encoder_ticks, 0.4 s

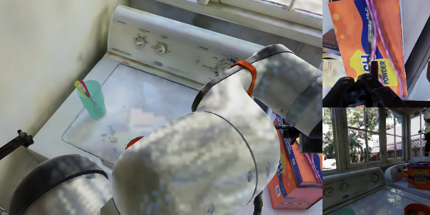R joints -34 12 8 -97 -3 121 -45, 600 -306 296, 16 -11 -98, -32 93 -15, 56. Camera 112 -155 908, 54 28 -79, 46 -89 0
1661,2182,2139,939,2010,3424,1536,56

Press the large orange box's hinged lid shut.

1656,2165,2143,931,2029,3403,1522,84
